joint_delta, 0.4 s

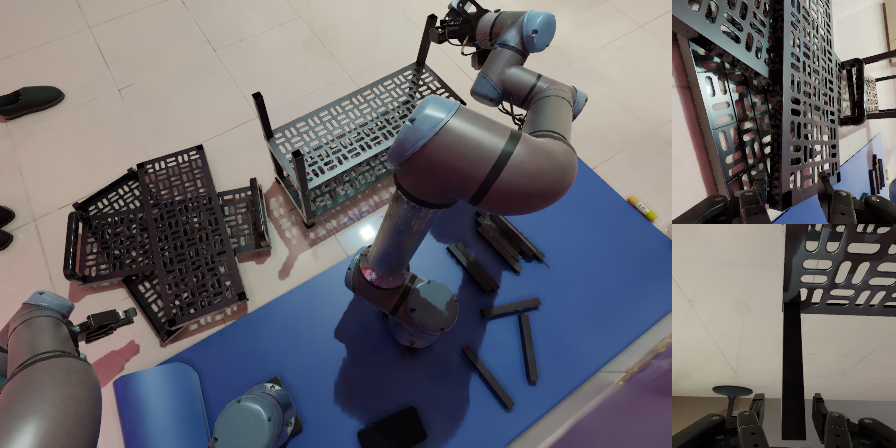R joints 26 -75 99 -149 -39 -47, 596 -651 357, 86 3 -50, -3 100 1, 45. L joints 122 -73 112 -96 -135 232, 369 403 123, 3 -81 -59, -9 -59 80, 48. Camera -2 24 1003, 34 -20 -92, -51 -86 0

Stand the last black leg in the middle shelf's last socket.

R479464503555512471501 L500500500500500500501
